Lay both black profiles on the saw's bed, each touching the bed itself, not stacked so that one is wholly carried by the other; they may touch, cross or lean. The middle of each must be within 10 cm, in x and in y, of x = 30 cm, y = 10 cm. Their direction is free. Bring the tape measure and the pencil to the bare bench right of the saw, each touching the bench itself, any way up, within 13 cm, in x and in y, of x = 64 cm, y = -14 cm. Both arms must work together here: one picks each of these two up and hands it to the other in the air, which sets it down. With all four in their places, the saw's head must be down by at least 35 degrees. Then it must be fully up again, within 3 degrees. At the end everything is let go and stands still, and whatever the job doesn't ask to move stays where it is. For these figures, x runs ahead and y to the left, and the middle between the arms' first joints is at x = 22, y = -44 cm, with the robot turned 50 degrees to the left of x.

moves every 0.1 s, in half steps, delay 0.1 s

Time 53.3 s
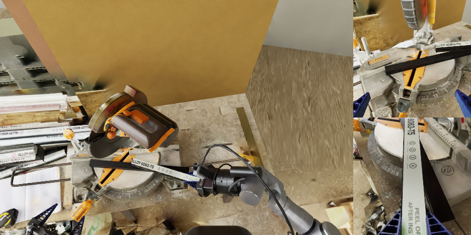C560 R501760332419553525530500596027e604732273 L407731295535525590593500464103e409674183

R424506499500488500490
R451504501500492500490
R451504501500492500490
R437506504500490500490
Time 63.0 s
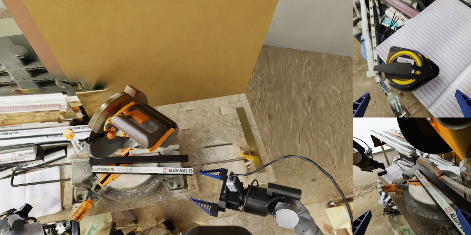C560 R509728316405511529530520593103e618733247 L328783294437570532545500589103e407737218

L480522510
L480522510
L480520508
L485516506
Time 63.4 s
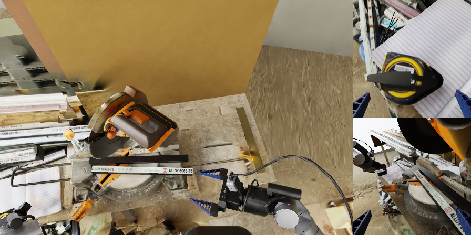C560 R509728316405511529530520593103e618733247 L324788296437570532545500589103e406737221

L487514505
L486514508
L486514508
L489510505
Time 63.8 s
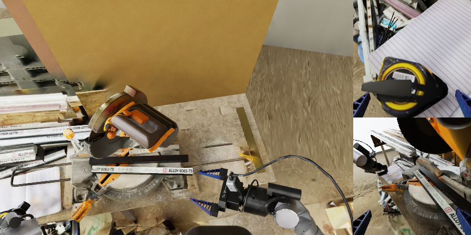C560 R509728316405511529530520593103e618733247 L322791297437571532545500589103e405737224

L494506502500500500465
L498502501500500500465
L501498502500500500478
L500498500500500500486
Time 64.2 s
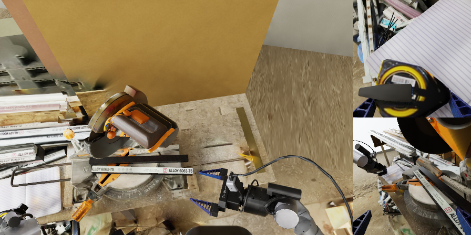C560 R509728316405511529530520593103e618733247 L321792298437571532545500589083e405737225

L500498500500500500486
L498498501500500500486
L506488498
L511478495
L513474495
L512474493
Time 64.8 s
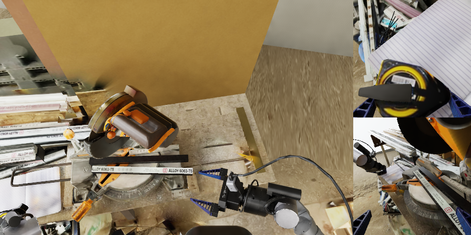C560 R509728316405511529530520593103e618733247 L322790297437571532545500589083e405736224

L512474493
L510476494
L506486498
L500494500
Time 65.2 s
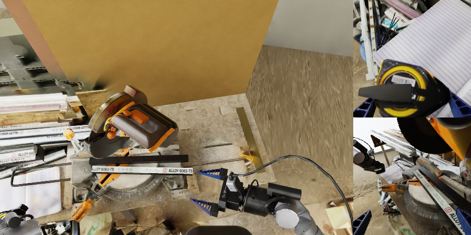C560 R509728316405511529530520593103e618733247 L325785296437571532545500589083e405736221

hold
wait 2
L506492504504500498490e498498496
L525472518513498490490e497494493
L551442535523498482490e495490487
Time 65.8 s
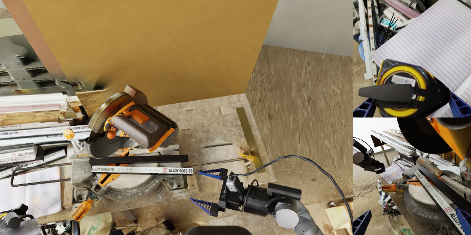C560 R509728316405511529530520593103e618733247 L326784296439572533545497589083e405736220

L576414549530500477490e492484481
L604398553532504472490e490482476
L631390546528510469490e491480473
L648392530523516471490e492478471
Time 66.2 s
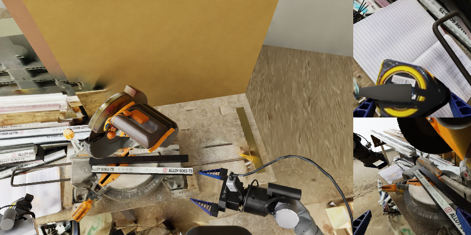C560 R509728316405511529530520593103e618733247 L345768306454575548541470586083e404733217

L656404512515520474490e492478471
L652422492507520480490e494478474
L634442480500520485490e494482481
L604464475496518491490e496486484
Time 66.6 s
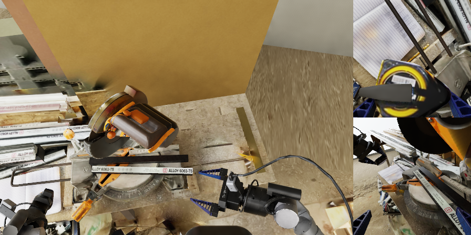C560 R509728316405511529530520593103e618733247 L377751307476577559544454577083e402728212

L560480482497510497490e496490491
L522492491e498496496
L504496498
hold
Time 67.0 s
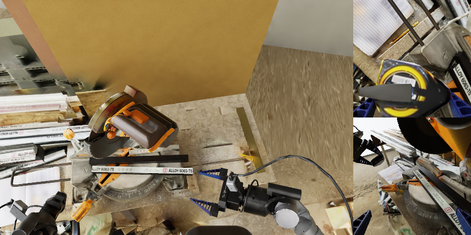C560 R509728316405511529530520593103e618733247 L388747304482579559548455575083e402727210

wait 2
L512506504500502496490e503504501
L546522518502510484490e506512504
L594540535506520467490e512522508
L639548544506528452490e519530514
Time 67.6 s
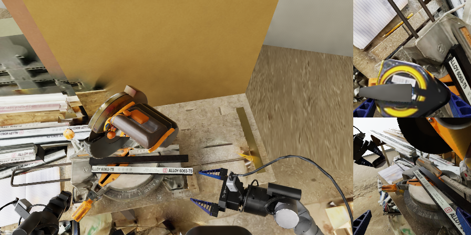C560 R509728316405511529530520593103e618733247 L395750306491579561548450572083e402728211

L679542546507532437490e521538520
L707524545510534425490e527544524
L721500537511532416490e534548525
L721472528509528410490e537548528
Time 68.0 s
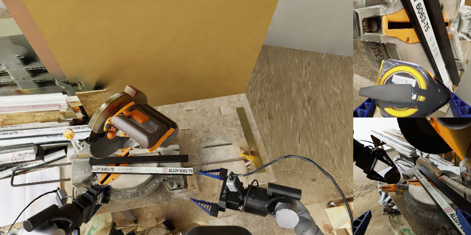C560 R509728316405511529530520593103e618733247 L433756315542566562532425558083e407736215

L709446520503524408490e541546531
L685428515500520409490e542544535
L656420512495516414490e542540533
L627422510491514419490e541534531
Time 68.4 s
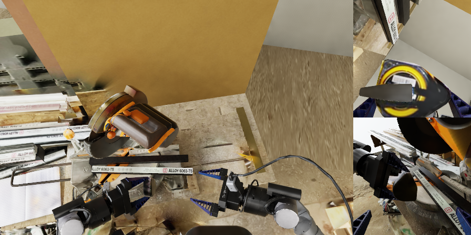C560 R509728316405511529530520593103e618733247 L474743319581522554487417554083e415745220

L600432511486510430490e537528528
L574446511484508444490e533522523
L551462507488506460490e525516518
L530478505493504477490e515510511
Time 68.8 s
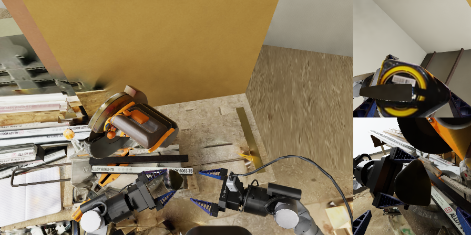C560 R509728316405511529530520593103e618733247 L492730321587487548456436563083e422750225

L513492501496502491490e507504506
L504496500
hold
hold
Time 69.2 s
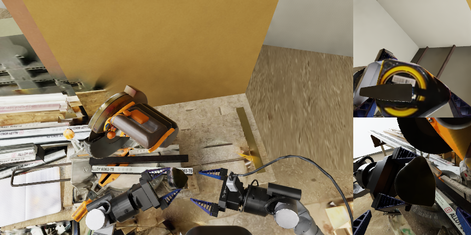C560 R509728316405511529530520593103e618733247 L494728322586482547452440565083e424751226

hold
R481504506
R461506511
R451506512
R453506513
R459506510
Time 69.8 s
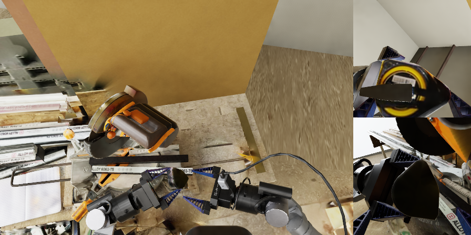C560 R502729318405511529531520593103e615735252 L495728322586482547452441565083e424751226

R467504509
R474504506
R486504503
R489504505
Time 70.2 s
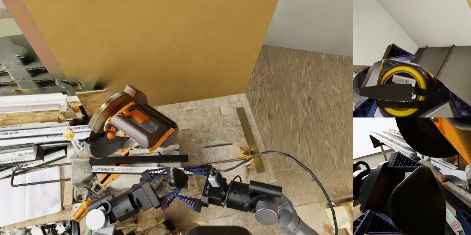C560 R496729319405510529530520593103e611737257 L495728322586482547452441565083e424751226

R487502505
R487502505
R489502505
R489504505
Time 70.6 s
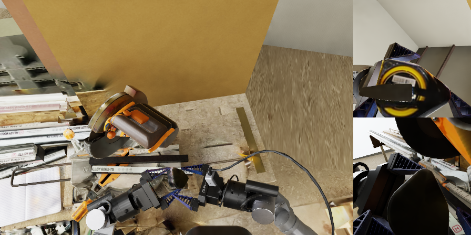C560 R493729320405510529530520593103e609738259 L495728322586482547452441565083e424751226

R488504503
R490504502
R494502502498500501460
R499502503498500501460
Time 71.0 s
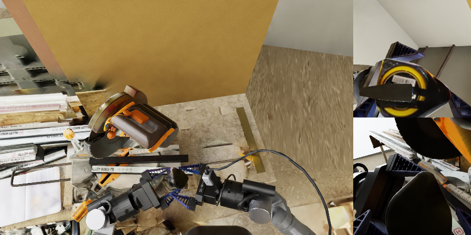C560 R491730321405510529530520593097e607738260 L495728322586482547452441565083e424751226

R500502500500500500460
R499500498500498500479
R498500494500498500485
R498500494500498500485
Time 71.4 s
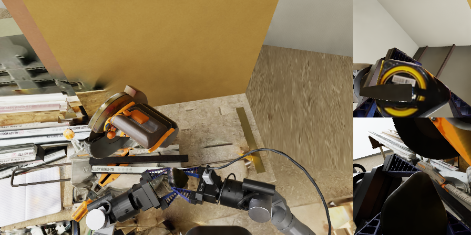C560 R492730322405510529531520593067e607738260 L495728322586482547452441565083e424751226

R498500494500498500485
R498500494
R498500494
R498500494
R498500494
R498500494
R498500494
R498500494
R498500494
R498500494
R498500494
R498500494
R498500494
R498500494
R498500494 L498500501500500500522
R498500494 L498500501500500500522
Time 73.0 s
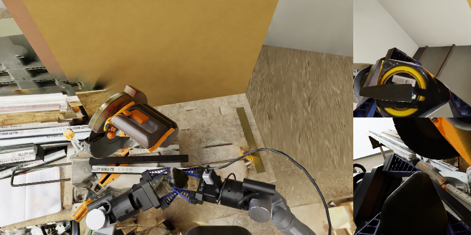C560 R492730321405510529530520593067e607738260 L495728322586482547452441565085e424751226

L500500500500500500516
R502498506
R502498506
R502498506
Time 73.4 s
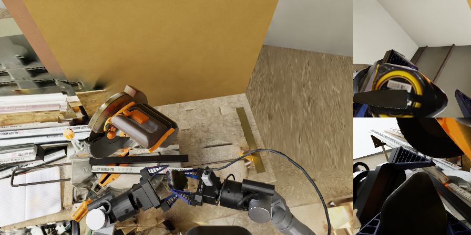C560 R491730320404510528529520593067e607738260 L495728322586482547452441565103e424751226

R502500504
hold
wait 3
R511510517
R521518535
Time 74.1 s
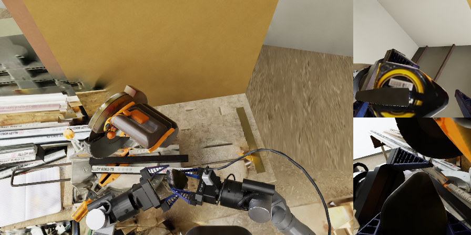C560 R492730321404510528529520594067e607738260 L495728322586482547452441565103e424751226

R533532549498504494490
R536538552496506491490
R536540550497506488490
R536542546495508483490
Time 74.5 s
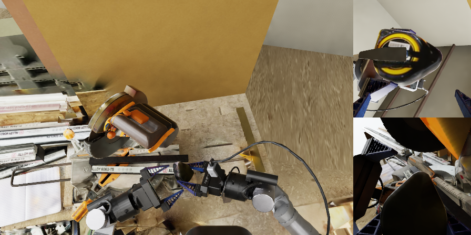C560 R498736330406514530532520592067e608737262 L495728322586482547452441565103e424751226

R537548543493510477490
R529540534494508479490
R528542532494508479490
R532546536492508475490
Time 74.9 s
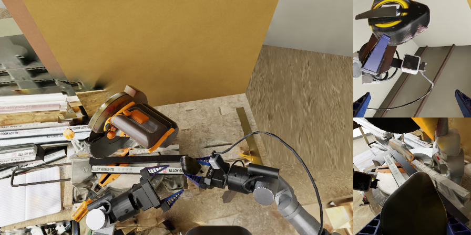C560 R505745339411528535541519589067e610733265 L495728322586482547452441565103e424751226

R528540532494508479490
R529538534495508478490
R534548536492508475490
R531540533494508479490
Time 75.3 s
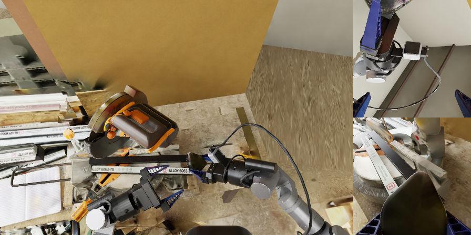C560 R511754346419544539550516585067e610729270 L495728322586482547452441565103e424751226

R529540534494510479490
R533548538492510475490
R528540532494508479490
R528538532494508481490
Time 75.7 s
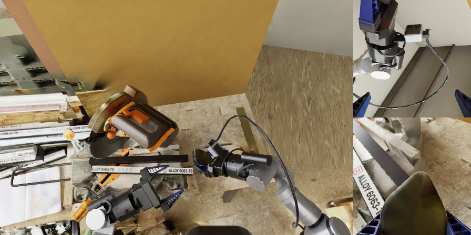C560 R518762353430558542558512581067e608726276 L495728322586482547452441565103e424751226

R532546536493510477490
R529540534494508479490
R526542531494508481490
R531552533494508479490
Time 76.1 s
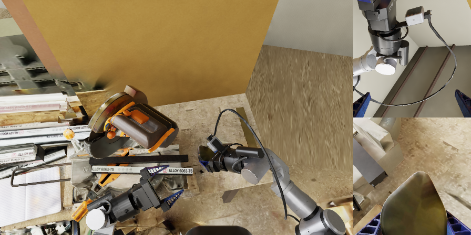C560 R524770360442569543564507577067e604724281 L495728322586482547452441565103e424751226

R529554529492508480490
R520554522496506484490
R512552513498504490490
R509548505498502494490
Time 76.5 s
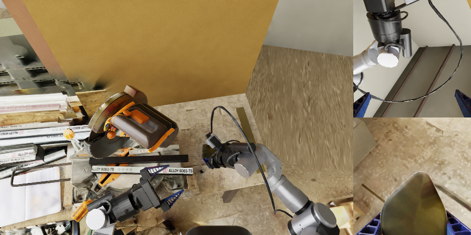C560 R528781365452577543568501573067e599724284 L495728322586482547452441565103e424751226

R507538506498502496490
R506532504498502496490
R504520500
R502516499
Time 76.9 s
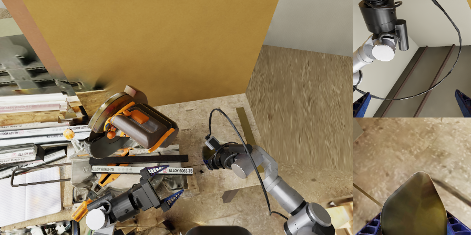C560 R529788366455578543569501572067e597726284 L495728322586482547452441565103e424751226

R500518500
R502518499
R502516499
R502514499
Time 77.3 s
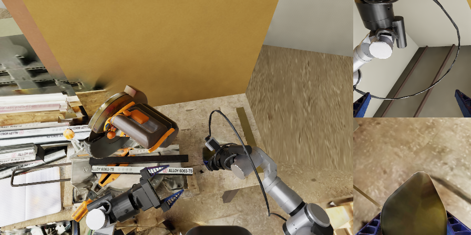C560 R530791367455578543569501572067e596727284 L495728322586482547452441565103e424751226

R499514498
R501514497
R499510498
R502506499
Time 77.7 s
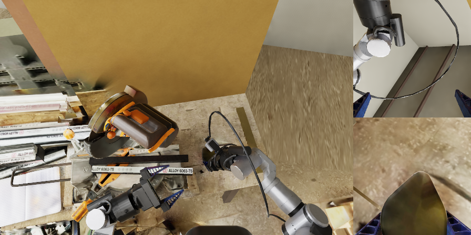C560 R529793367455578543569501572067e596728284 L495728322586482547452441565103e424751226

hold
hold
hold
R500502500499500498521 L500502500500500500460
R500502500499500498521 L500502500500500500460
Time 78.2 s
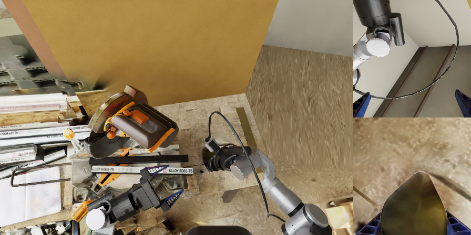C560 R530793367455578543569500572068e595728284 L495728322586482547452441565096e424751226

R499502498499500498516 L500500500500500500460
R503504497 L500500500500500500460
L500500500500500500460
L500500500500500500473
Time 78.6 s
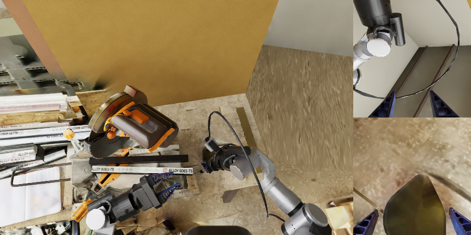C560 R530793367456579543569500572086e595728284 L495728322586482547452441565035e424751226

L500500500500500500489
hold
hold
hold
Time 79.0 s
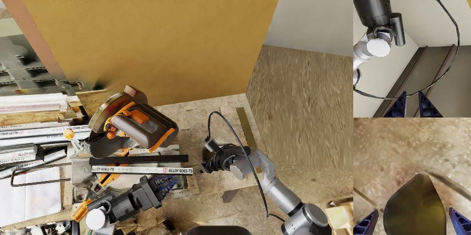C560 R530793367456579543569500572086e596727284 L495728322586482547452441565017e424751226

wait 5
R509482490
R520464481
R529438466503498503500
R532422452504496505500
R517414441509488511500
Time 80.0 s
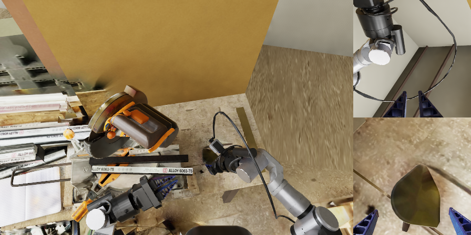C560 R534784361455578543569500573086e603725280 L495728322586482547452441565017e424751226

R501412435513484516500
R495414429514482518500
R492414428517480519500
R490416428517482519500
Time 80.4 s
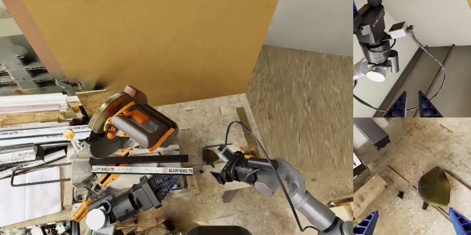C560 R535767348441569543560501580086e617720270 L495728322586482547452441565017e424751226

R488418429517482519500
R477418429517480521494
R473422429517478521494
R462430429517478521488
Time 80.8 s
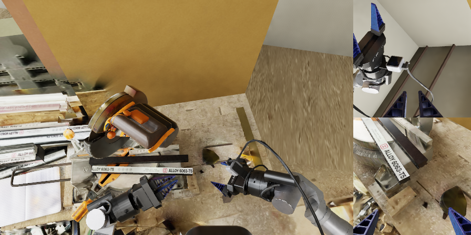C560 R531750333426554541548498588083e626715257 L495728322586482547452441565017e424751226

R455436432518480523491e508516456
R450450442515482522482e497528467
R452458452514484518486
R458466461512486514492
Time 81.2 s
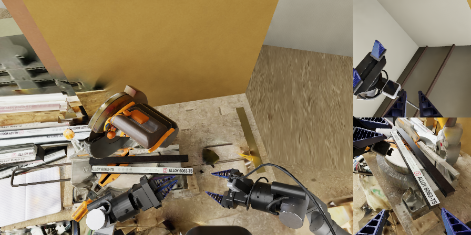C560 R521738320414537535535493594064e628717250 L495728322586482547452441565017e424751226

R461470464511486515487
R466474471508488514488
R470480475506492510492
R476484479506494508500
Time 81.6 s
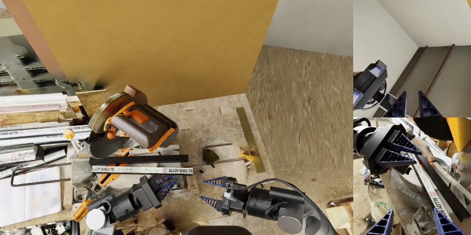C560 R514732313408527529527489596049e626721248 L495728322586482547452441565017e424751226

R480488482505494507500
R487492490502496504500
R491492493502496504494
R491492493504498505494e492514497
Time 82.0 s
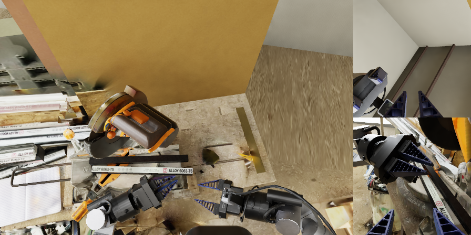C560 R510730310406523526523487596047e625724248 L495728322586482547452441565017e424751226

R491494493503498503500
R493494492502498504500
R493494492502498504500
R493494492502498504500
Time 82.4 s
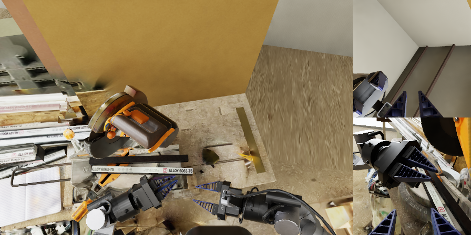C560 R508729309405520525522486597043e624725248 L495728322586482547452441565017e424751226

R493494494
R494496496501498502500
hold
hold
